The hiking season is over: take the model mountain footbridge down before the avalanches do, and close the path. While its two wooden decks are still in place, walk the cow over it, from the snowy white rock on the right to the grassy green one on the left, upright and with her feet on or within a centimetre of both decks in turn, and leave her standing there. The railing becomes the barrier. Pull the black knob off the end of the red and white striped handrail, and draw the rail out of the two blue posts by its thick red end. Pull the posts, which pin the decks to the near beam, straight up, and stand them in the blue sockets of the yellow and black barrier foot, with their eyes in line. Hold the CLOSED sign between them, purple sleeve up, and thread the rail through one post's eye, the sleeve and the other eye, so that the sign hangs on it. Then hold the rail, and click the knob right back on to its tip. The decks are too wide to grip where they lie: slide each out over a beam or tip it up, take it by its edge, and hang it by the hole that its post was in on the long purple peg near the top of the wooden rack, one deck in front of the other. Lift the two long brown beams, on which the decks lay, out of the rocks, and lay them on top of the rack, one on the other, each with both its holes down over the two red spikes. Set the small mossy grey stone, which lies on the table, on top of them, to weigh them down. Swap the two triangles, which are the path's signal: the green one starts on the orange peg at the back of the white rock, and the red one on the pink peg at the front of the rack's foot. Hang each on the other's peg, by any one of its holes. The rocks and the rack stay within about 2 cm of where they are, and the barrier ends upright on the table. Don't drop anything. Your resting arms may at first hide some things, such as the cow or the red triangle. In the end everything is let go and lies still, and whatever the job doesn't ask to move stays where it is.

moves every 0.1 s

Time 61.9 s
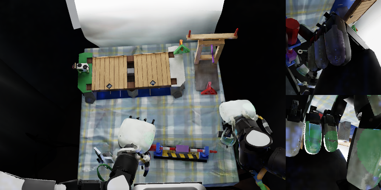C569 R550715295448584484484472405017 L491709285540591493514501599018

R506490484484504502490
R508491486484503503490
R509491487483502504490
R510492486482500506490
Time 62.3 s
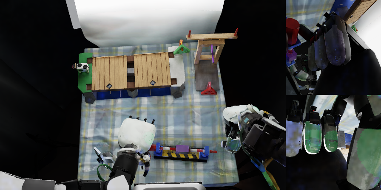C569 R552712287445575463487448416017 L491709285540591493514501599018

R510492487482500507490
R506493489484499507490
R502494491486498507490
R494496495491499505490
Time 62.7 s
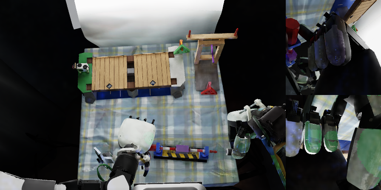C569 R554710282439559447495431428017 L491709285540591493514501599018

R488498499496500502490
R486500500
R486500499
R492500498
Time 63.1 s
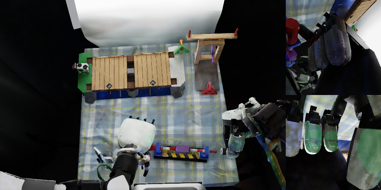C569 R550709282438557446495429430017 L491709285540591493514501599018

R496500498
R498500498
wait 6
R499500501
R497500502
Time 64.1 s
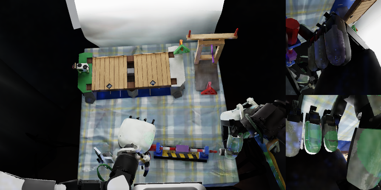C569 R549709282439557446496429430017 L491709285540591493514501599018

R492500501
R488500500
R487500500
R487500500
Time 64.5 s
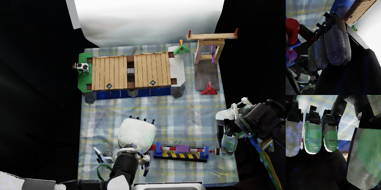C569 R546709282438557446495429430017 L491709285540591493514501599018

R491500500
R493500500 L501500501
R494500500
R493500500 L502500501
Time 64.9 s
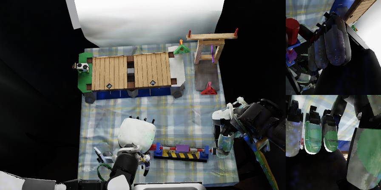C569 R543709282439558446495429430017 L491709285540591494514501599018

R492500500 L502500501
R494500500 L502500500
R497500499
R500500499 L499500500
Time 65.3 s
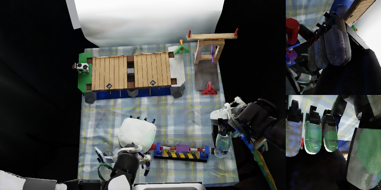C569 R542709283439558446495429430017 L491709285540592494514500599018

R503500500 L498500499
R503500500 L498500499
hold
hold
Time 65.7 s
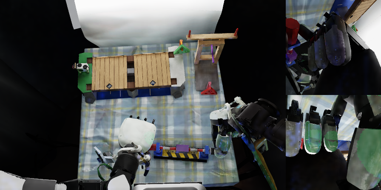C569 R542709282439558445496429430017 L491709285540592493515501599018

hold
R500500500500501501532 L499500500500500500532
R500500500500500501532 L499500500500501500532
R500500500500500500525 L499500501500500500524
R501501500500500499515 L499500501500500500515
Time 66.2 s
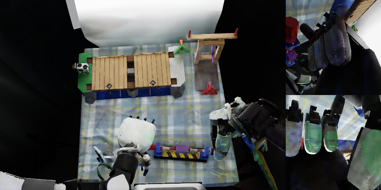C569 R542709282438557445497429430035 L491709285540591493515501599036

R501501500500500500510 L500500500500500500510
R500500500500500500507 L500500500500500500507
R501500500500500500506 L500500500500500500505
R500500500500500500505
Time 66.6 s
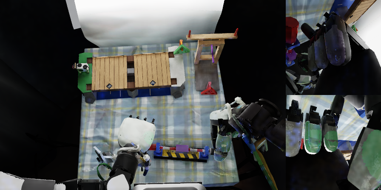C569 R542709282439557445497429430039 L491709285540591493515501599040

R500500500500500500505
R504491509500500500505 L498486500
R509482518500500500505 L495472501
R508483530507499495500 L501470524502499497500
R504489535514498491500 L507476545503497495500
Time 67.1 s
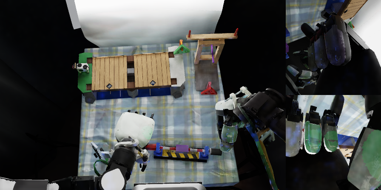C569 R547704290443564449493434426039 L491701289542591493515501599040

R494497533519495488496 L512488563502495494496
R488503530521493487500 L516496571501495494500
R484506528521490486493 L520500573500495494495
R483507527521489486494 L521500573500495493500
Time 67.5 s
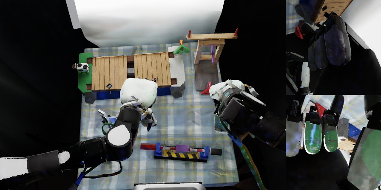C569 R546705303458584466487457411038 L495699311548587496508500600039

R484508528522489487491 L522500572500495493494
R485509528522489488493 L522501572500495493495
R486511530520490489491 L522501572500494493492
R487513532519490489494 L522501571500493493494
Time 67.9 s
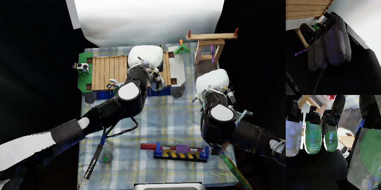C569 R542707316479597492494490401029 L503700338557582499501501600032

R489516532514494491500 L520500560501493494494
R493518531510498492500 L518500549501493496500
R495515525506501495500 L515501534500495497500
R495512519502501497500 L513500524501497498500
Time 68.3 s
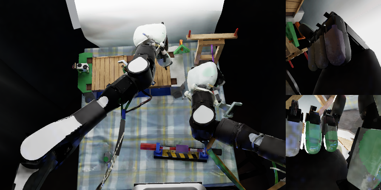C569 R540712329489599507499507400026 L508700357562578505492501600027

R496509513 L510500516501498498500
R498506510501501499500 L507500511
R499504505 L505500506
R499502502 L504499502
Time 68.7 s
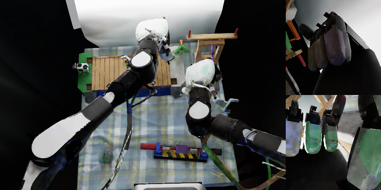C569 R539715332491599508498508400026 L510700362563577506489500599027

L503499500
L503499500
L503500500
L502500499
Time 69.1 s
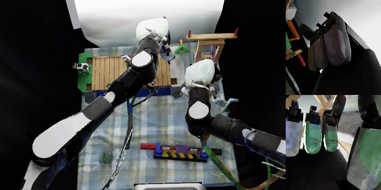C569 R539715333491599508498508400026 L510700362563577506489500599027

L502500499
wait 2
R499510500 L506506500
R499519501 L511511499
R499522500 L514514499
